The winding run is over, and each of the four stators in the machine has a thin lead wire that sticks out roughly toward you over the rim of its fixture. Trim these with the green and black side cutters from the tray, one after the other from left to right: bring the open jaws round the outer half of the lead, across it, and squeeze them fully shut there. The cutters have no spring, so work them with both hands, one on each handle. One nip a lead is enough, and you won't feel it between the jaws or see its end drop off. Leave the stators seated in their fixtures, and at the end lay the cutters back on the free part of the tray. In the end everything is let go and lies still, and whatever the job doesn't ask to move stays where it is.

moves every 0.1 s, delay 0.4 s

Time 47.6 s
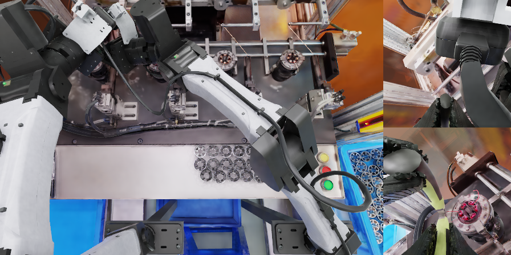C577 R441620323406531512529559575014 L445606331510553584565560454010

L500504499
L500504499
L501503499
L500503499
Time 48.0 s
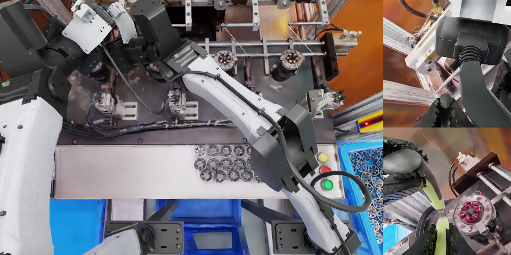C577 R440620322405531511528559576014 L444605330510553585565561455010

L500503499
L500503499
L501503499
L501502500
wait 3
R501499502 L501499500500499498491
R503497502501501499500 L501497501
R508491503503500498500 L503490502502497494491
R514486503504499496500 L506482502503495490491
R521482502506499494500 L509476501504493485491
R526477500508499493500 L512470499506492481491
R531475498510500492500 L514467496508492478491
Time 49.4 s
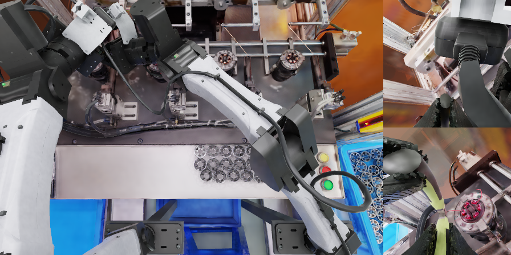C577 R441620322406531510528560575014 L444606330509553584566560454010

R535472496512501492500 L517464493509494476491
R536477494512503491500 L519468491509495475491
R536482494512504491500 L520473491509497475491
R537486494511505490500 L519477492509498475491
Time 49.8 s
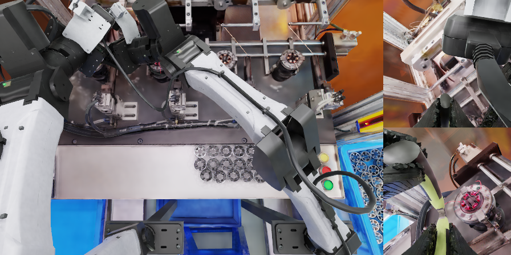C577 R443620321407535507528559576014 L445605330509553584573554458010

R537486493511505490500 L519478492509498474491
R536485495511504490500 L517477494510497475491
R535485496511502491500 L516477496510496475491
R535489496509501490500 L515481497508496475491
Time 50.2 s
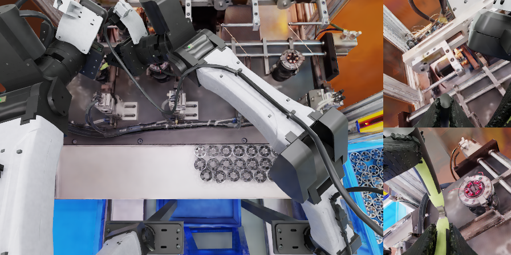C577 R451616316409541507530553580014 L448600325512548587583543465010

R535491497508500490500 L514484499507495476491
R534491498508499490500 L514485501507495477491
R534490499508498491500 L514485502508494478491
R533488502508497492500 L513482503509493479491
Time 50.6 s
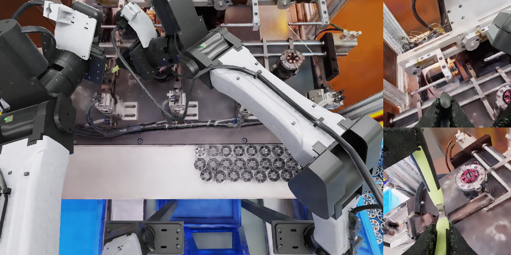C577 R458614314412547509533545583014 L451597322515541590591530471010

R531484503509496492500 L512479504510492480491
R529481505510495493500 L509476505511491481491
R526481506509494494500 L508477505511491482491
R524486506508494495500 L506482505510491483491
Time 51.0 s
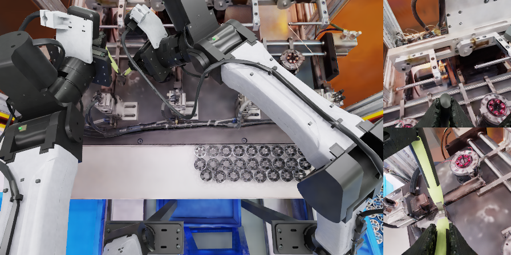C577 R465615313416554508534540585014 L454599321516538591596515477010

R522492505506493495500 L506488505508491484491
R520499504504492495500 L505496505507490484491
R519503504503491495500 L504500505506489485491
R519506505504491496500 L506503503506489485491
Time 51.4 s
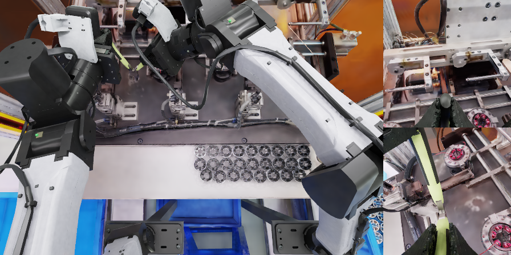C577 R472611315420559508532532589014 L458596321515530594599502484010

R519506506504491497500 L507504503507490486491
R516508504504492498500 L508507501506492489491
R512508504503494499500 L507507501505494492491
R509508503502496500500 L507507501503496494491
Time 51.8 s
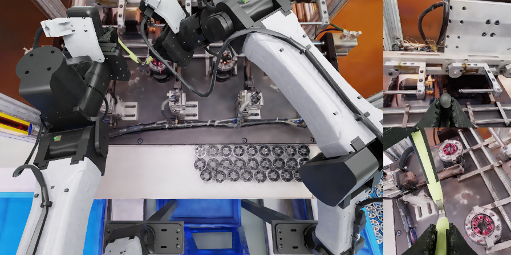C577 R477610317423563507528525593014 L460595322511523597599492491010

R507506503501497501500 L505506501502498495491
R506508501 L505508501501499496491
R505510501 L506511501499500496491
R506512501 L507513502498501497491
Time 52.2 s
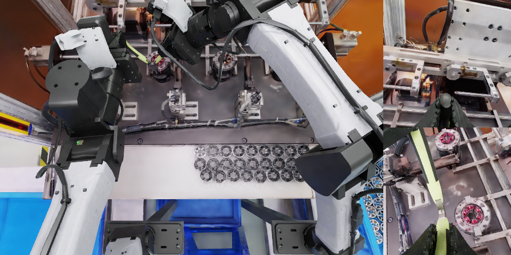C577 R481612319425566505523520595014 L463598322506518598599485497010

R505509501 L507511502499501497491
R505508502 L507510503499502497491
R506506502499500502500 L508508503499502497491
R506503502 L507505504500502497491
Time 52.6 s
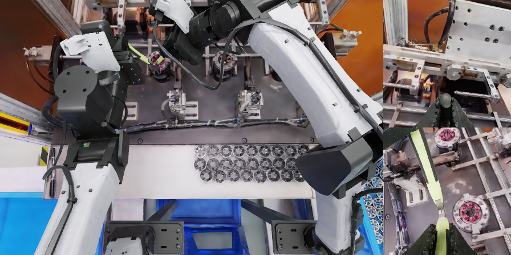C577 R482613319425566504522519596014 L463600321504517598599484499010

R506501503 L507503504501502497491
R506500503 L507502504501502497491
R505498503 L506500504501502497491
R505498503 L506500504501502497491
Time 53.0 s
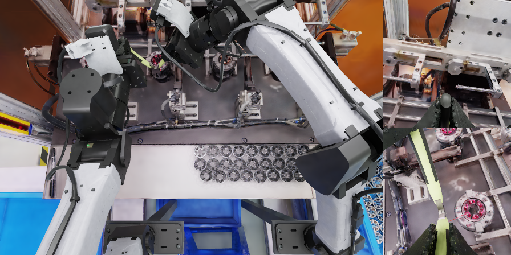C577 R482616318425566502521521595014 L464602321503520598599485500010

R505498503 L506500504501502497491
R505497502 L506499503501502498491
R504494502 L505496502502502498491
R502492501503500501500 L504494501503502498491
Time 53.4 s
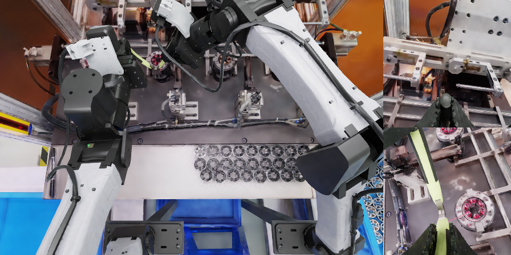C577 R482616318425566502521521595014 L464603321503520598599485500010

R502491501503500500500 L504493501503502499491
R501493500 L504495501
R501496499 L504498500
R500497499 L503499500
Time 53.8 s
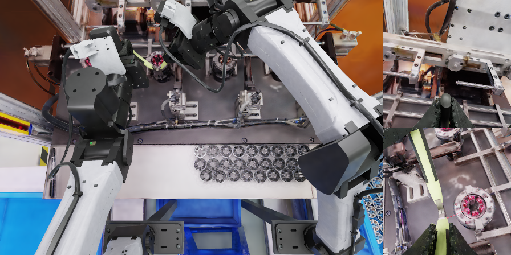C577 R483618319424565501521523595014 L464605321503521598599484501010

R500498499 L503499500
R500498498 L503500500
R500498498 L503500500
R500498499 L503500500
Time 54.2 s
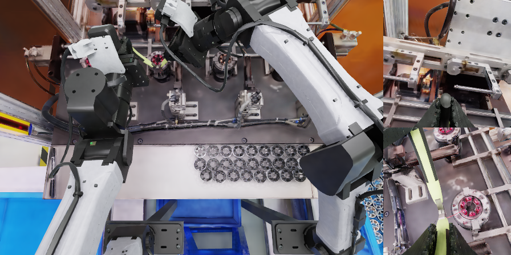C577 R483616319424565503521521595014 L464603322503519598599483500010

L503501500
L502501500
L502501500
L502501500
R499501498 L502501500
R498501498 L501502500
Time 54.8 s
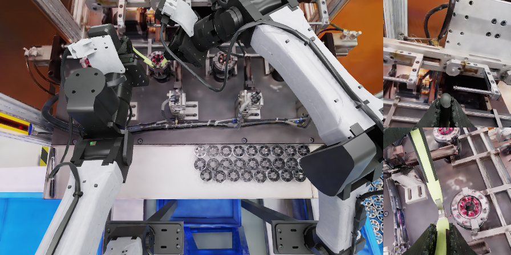C577 R484616319424565503522520596014 L464603322503519598598483500010

R498501498 L501502500
R499500499499500502500 L503502500497501504491
R500499500 L505502501496501508491
R502499500499501503500 L509499502495501513491
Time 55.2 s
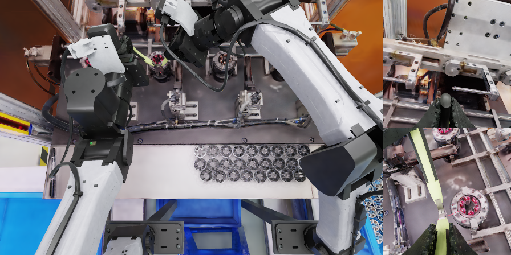C577 R484616319425566503522520596014 L465603322504518598598482499010

R503499499498502503500 L512496503495500517491
R503499499498501503500 L509497502495499514491
R500498500500500503500 L505495502497498513491
R498498500500500504500 L502495501497497511491
R498498499500500504500 L501495501498497511491
R499498499501499504500 L500494501498496510491
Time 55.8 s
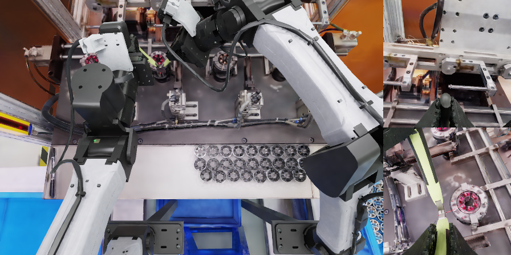C577 R485616319425566504524521595014 L469602322506520598600492496010

R498498499501499504500 L500493501499496508491
R498498499501499503500 L500493502499496507491
R497498499501499503500 L500492502499496505491
R497498499501499503500 L497493502499496504491
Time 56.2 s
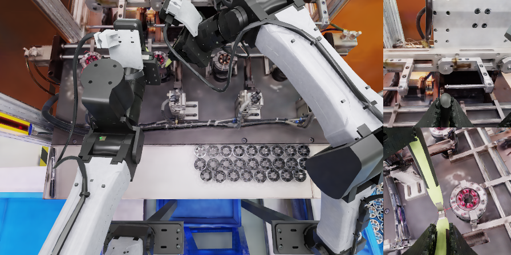C577 R486616319425567504525522594014 L472601323506522597600501494010

R497498499501499503500 L495494502500496502491
R496499499501498503500 L494494501500495501491
R496499499501498503500 L494495501500495501491
R496499499501498503500 L494495501500495501491
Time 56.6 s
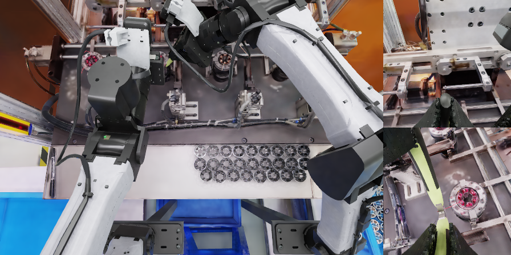C577 R486616319425566505526522594014 L475601323506522597599508492010

R497499499501498502500 L494495501500495500491
R497499499 L494494501500495500491
R497499499 L494495501500496499491
L494496501500496499491
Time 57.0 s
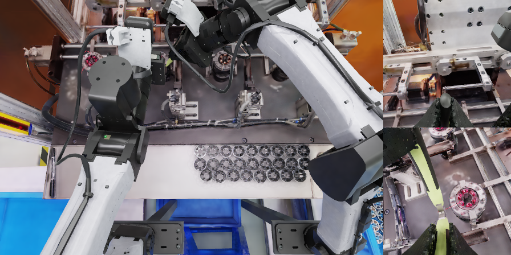C577 R486616319425566505526522594014 L475601323506522597599509492010

L495497500500497499491
L495498500500497499491
L496499500
L497498500
